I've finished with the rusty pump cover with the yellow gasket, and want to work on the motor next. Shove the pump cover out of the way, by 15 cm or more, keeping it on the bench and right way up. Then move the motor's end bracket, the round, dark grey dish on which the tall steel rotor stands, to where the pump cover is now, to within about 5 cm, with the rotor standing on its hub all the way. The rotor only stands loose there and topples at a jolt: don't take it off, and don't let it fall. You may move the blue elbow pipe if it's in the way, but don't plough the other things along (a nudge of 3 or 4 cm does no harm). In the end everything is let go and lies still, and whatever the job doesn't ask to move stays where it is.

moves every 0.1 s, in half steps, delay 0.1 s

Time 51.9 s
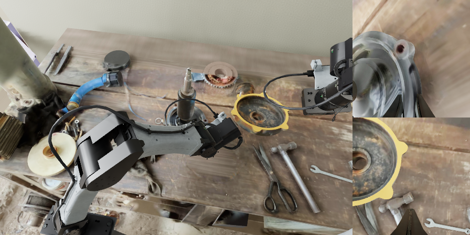C556 R596629343519591538598482495000 L518669347502570572564554446014

L566470453492530475490
L555478461492528477490
L547482466491526479490
L542486471491522481490
L538490474489520483490
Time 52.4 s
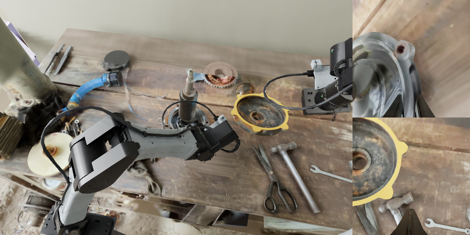C556 R596629343519591538598482495000 L518669346509568573563552443014

L535492476489518483490
L531496479490518485490
L526498482490516485490
L522502484488514488490
L522502484488514490490
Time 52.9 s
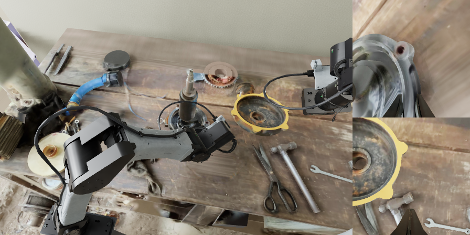C556 R596629343519591538598482495000 L518669346513568572563550441014

L522502484489512492490
L522502484489512492490
L522502484489512492490
L522502484489512492490
L522502484489512492490
L522502484489512492490
L522502484489510492490
L522502484489510492490
L522502484489510492490
L522502484489510492490
L522502484489510492490
L522502484489510492490
L522502484489510494490
L522502484491510493529
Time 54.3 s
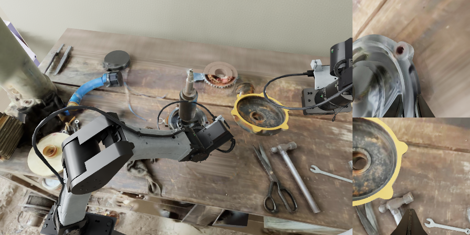C556 R596629343519591538598482495000 L518669346515568572563549440014

L522502486491510493529
L519500489493508495520
L507492503
L505492503
L505492503
